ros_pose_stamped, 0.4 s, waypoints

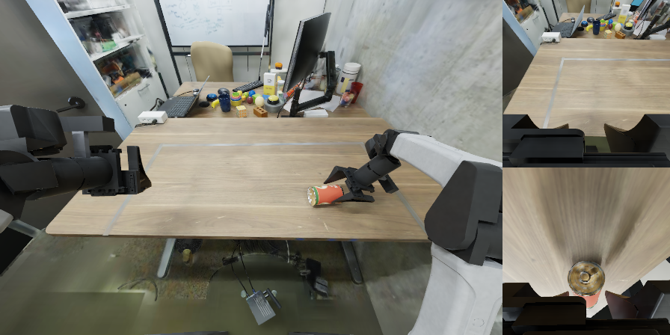R 432 -243 60, 6 37 -93, -99 -9 -10, 74. L 339 325 214, 75 0 -66, 1 -100 1, 72. Camera 85 24 544, 69 2 -72, 1 -100 -1
right_pose: {position: {x: 0.4319, y: -0.2429, z: 0.0602}, orientation: {x: -0.730, y: 0.655, z: 0.106, w: 0.161}}
right_gripper: {position: 0.0739}
left_pose: {position: {x: 0.3392, y: 0.3247, z: 0.2145}, orientation: {x: 0.912, y: 0.009, z: 0.409, w: 0.002}}
left_gripper: {position: 0.0724}

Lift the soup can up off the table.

right_pose: {position: {x: 0.4348, y: -0.2439, z: 0.0315}, orientation: {x: -0.729, y: 0.659, z: 0.116, w: 0.146}}
right_gripper: {position: 0.0737}
left_pose: {position: {x: 0.3392, y: 0.3248, z: 0.2144}, orientation: {x: 0.912, y: 0.008, z: 0.409, w: 0.002}}
